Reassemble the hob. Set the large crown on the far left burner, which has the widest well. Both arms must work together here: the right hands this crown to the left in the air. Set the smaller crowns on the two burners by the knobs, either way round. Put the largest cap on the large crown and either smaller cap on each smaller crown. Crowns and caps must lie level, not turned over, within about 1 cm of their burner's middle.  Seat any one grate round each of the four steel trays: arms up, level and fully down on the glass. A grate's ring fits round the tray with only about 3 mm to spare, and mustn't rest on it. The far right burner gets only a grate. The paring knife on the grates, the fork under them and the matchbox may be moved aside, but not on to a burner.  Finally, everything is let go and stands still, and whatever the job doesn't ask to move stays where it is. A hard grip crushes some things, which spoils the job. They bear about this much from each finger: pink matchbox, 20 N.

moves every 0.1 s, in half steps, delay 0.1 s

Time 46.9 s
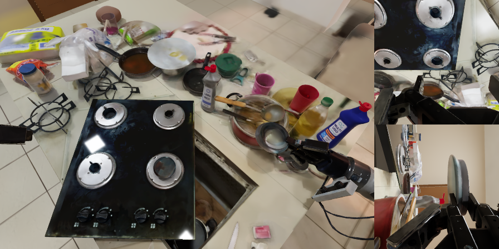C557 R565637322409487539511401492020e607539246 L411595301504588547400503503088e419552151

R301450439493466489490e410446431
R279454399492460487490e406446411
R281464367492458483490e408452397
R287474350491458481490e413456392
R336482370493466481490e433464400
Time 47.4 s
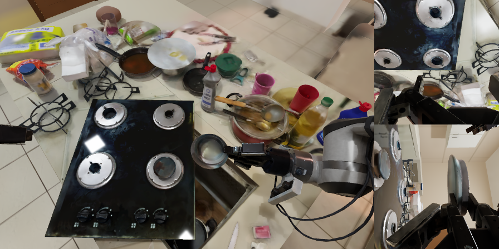C557 R519630302401493512507400498020e589531236 L411595301504588547400503503088e419552151

R411482419496480486490e464476422
R472484469499494490490
R504488503
R510492513
R508492513
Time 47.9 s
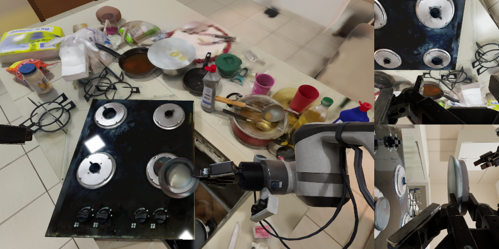C557 R507629291400498502502400499020e583528227 L411595301504588547400503503088e419552151

R507490511
R505490509
R501490506
R498492502
R496496499
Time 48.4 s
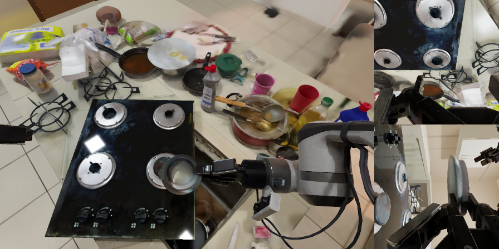C557 R508628292400500504500400500020e583527226 L411595301504588547400503503088e419552151

hold
hold
R500504500
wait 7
L504506499498502498500e501496504
L514524498489504495500e502482518
L529550494476510489500e503460540
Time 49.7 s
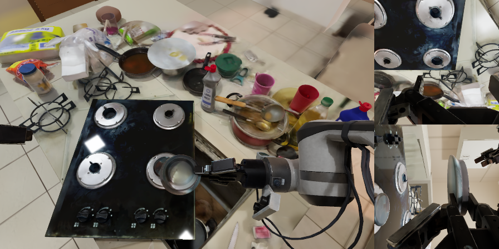C557 R508628292400500503500400500020e583527225 L411595300504589546400503503088e419550153

L551580487461518479500e505434568
L575602484448526470500e505412602
L594612480436532460500e507394636
L612610477431538450500e508384670
L628602477430540440500e508386699
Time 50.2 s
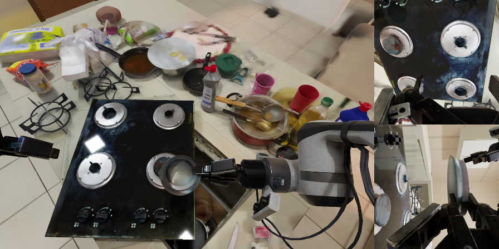C557 R508628292400500503500400500020e583527225 L426613294528595516404526515088e419540166

L639588480432540430500e507398723
L645568485437538421500e503416740
L649548495442532413500e498440748
L644526510451524405500e494466749
L633510527459516404500e489490743
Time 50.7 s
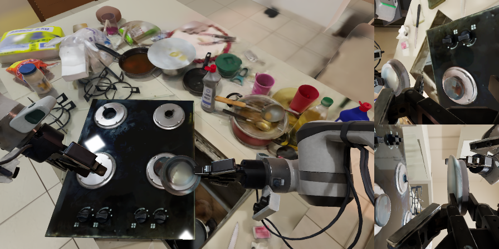C557 R508628292400500503500400500020e583527225 L455626288569566472435574515088e419527201

L617498543470508405500e485512728
L598492556476500410500e482530708
L577488563484492419500e481542682
L556490561487488431500e483546649
L537490554493488444500e484542613
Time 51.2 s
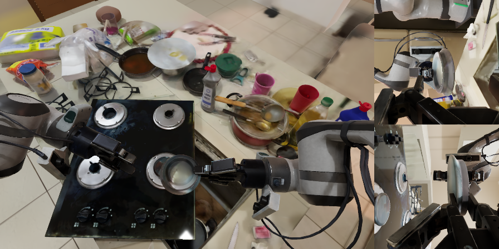C557 R508628292400500503500400500020e583527225 L475626295592515464484599502088e417529235

L521490540495490462500e488532576
L510490527497492478500e491518539
L504488516498494488500
L501486508501496494500
L501488504
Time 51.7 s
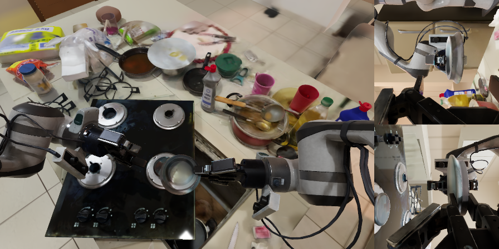C557 R508628292400500503500400500020e583527226 L477626300595501467499600499088e416533248

L502490502
L502490502
L502492500
L500494498
L500496498
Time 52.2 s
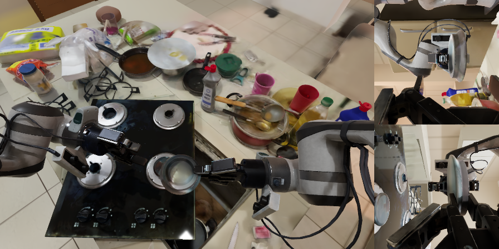C557 R508628292400500503500400500020e583527226 L478625301595500468500600500088e415533247

hold
L501500496
L501500496
L501500496
L501500496
L501500496
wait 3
